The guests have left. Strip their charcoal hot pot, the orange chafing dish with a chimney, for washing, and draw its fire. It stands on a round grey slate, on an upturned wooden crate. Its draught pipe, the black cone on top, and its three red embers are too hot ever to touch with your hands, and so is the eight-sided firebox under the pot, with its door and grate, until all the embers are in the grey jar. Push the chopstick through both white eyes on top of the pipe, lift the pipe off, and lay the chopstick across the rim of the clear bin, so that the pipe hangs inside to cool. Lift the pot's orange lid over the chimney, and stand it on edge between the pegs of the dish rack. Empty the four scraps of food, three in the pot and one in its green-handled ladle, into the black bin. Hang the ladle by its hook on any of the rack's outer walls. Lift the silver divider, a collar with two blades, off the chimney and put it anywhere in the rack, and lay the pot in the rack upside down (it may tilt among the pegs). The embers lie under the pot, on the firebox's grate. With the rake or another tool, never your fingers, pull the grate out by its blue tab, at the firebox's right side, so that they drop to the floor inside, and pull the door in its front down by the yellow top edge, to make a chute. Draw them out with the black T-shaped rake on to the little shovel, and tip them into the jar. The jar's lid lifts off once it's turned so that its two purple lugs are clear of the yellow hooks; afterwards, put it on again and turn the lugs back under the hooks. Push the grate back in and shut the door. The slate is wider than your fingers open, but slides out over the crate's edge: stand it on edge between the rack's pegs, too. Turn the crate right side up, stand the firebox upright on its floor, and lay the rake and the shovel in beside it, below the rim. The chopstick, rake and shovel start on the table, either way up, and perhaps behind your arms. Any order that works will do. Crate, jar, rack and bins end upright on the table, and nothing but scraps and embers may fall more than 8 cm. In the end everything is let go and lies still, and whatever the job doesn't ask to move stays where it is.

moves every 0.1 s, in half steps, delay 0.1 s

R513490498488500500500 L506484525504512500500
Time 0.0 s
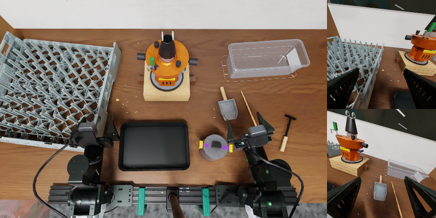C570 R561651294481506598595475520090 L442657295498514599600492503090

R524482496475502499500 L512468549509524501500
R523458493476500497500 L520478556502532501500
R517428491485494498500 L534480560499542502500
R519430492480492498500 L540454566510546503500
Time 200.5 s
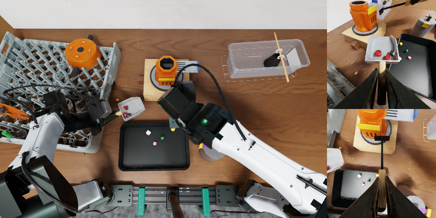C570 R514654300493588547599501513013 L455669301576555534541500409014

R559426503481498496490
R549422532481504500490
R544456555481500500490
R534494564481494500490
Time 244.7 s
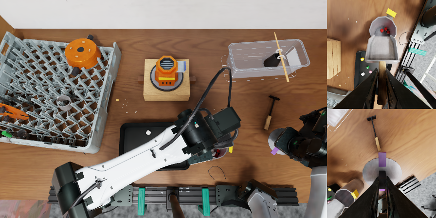C570 R594657274515595528580505440014 L521654270519598503522499402014

L483482506507500453490
L517478529507498457490
L551478547506496466490
L557482548504494474490
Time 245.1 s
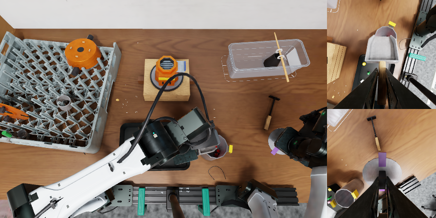C570 R594657274515595528580505440014 L520653272542590510524499403014

L566486553502494478490
L556480547501494482490
L559472554503492479490
L568468562508490475490
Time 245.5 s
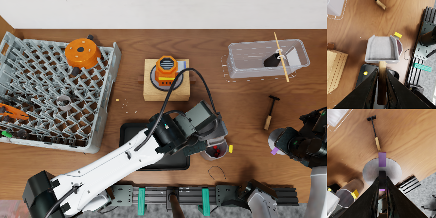C570 R594657274515595528580505440014 L528656279546588511526499403014

L574476570509488473490
L555478556505490480490
L551482559507490481490
L559482566511488478490
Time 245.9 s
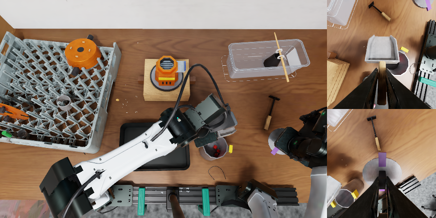C570 R594657274515595528580505440014 L537659286552584515530499405014

L567486575512486477490
L546486560508488484490
L546488560508488484490
L555486568511488478490
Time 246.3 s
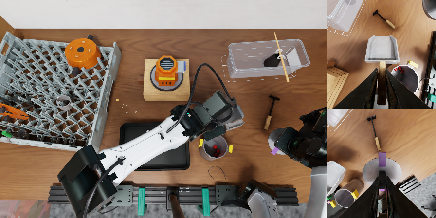C570 R594657274515595528580505440014 L546664293556581519534499406014

L566492577512488477490
L544490559508490484490
L542494558508490484490
L551490566510488480490
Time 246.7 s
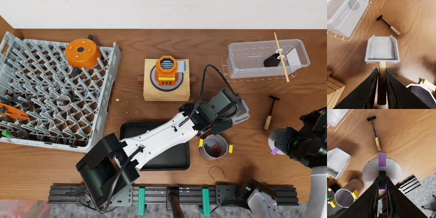C570 R594657274515595528580505440014 L554669300560577523537499407014

L561498574511488478490
L541494560508490484490
L539500559508490484490
L549496567510488480490
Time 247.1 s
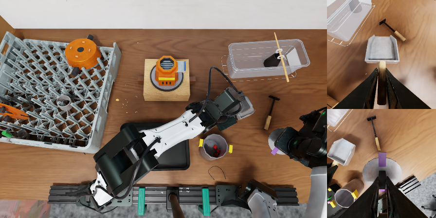C570 R594657274515595528580505440014 L561676305563573527540499408014

L558504574511488478490
L538500558507490485490
L531510554505490487490
L534510556509490485490
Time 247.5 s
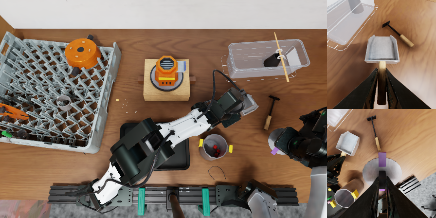C570 R594657274515595528580505440014 L568683311565569530543499410014

L534506556509492485490
L514520539505494491490
L505514531505494491490
L501508529505494491490
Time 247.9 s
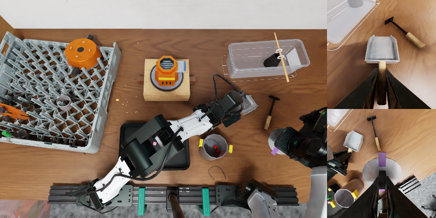C570 R594657274515595528580505440014 L572691314567567532545498411014

L494514522503496495490
L489518519
L490518520
L494512522
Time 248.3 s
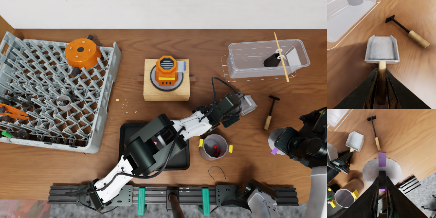C570 R594657274515595528580505440014 L572695314567566533545499411014

L496506523
L502496515
L510488511502500497490
L509486512
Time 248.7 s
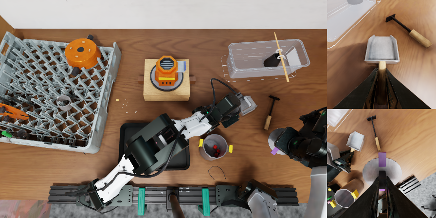C570 R594657274515595528580505440014 L572695315568565533545499411014

L508486514
L507486516
L507486516
L507486516
L506486513
L505488510
L504488509
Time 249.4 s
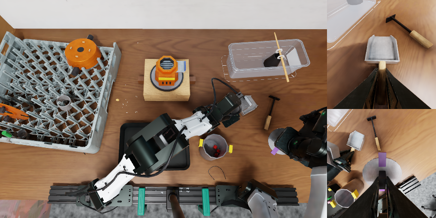C570 R594657274515595528580505440014 L573695315568565533545499411014

L502488508
L500492507
L499494506
L500494504
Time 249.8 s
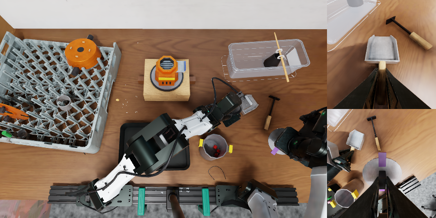C570 R594657274515595528580505440014 L573695316568565534545499411014

L501494503
L501494503
L502494501
L502494501
L502496501
L500496500
L500496500
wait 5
L500498500500500500521
L500498500500500500521
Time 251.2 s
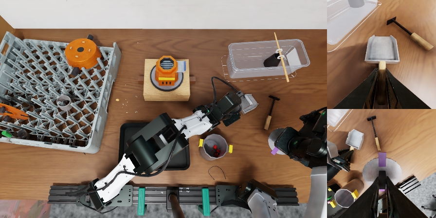C570 R594657274515595528580505440014 L573694316569564534546499411016

L500498500500500500516
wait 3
L487472495
L474444489
L462420482
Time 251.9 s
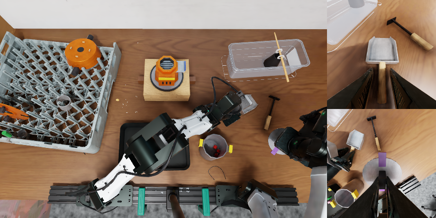C570 R594657274515595528580505440014 L573694316568565534546499411034

L470430484
L456448488501500498500
L435472484499498502500
L417478483498498503500
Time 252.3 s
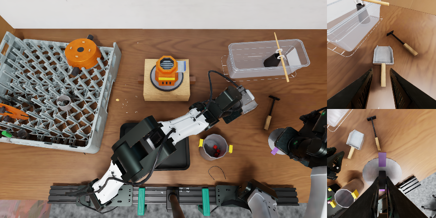C570 R594657274515595528580505440014 L568680316570562537547499412034

L443476487
R483500506500490500490 L446468489502502497500
R465500512498480499490 L437472485502502497500
R451500515500472500490 L419476484501500498500
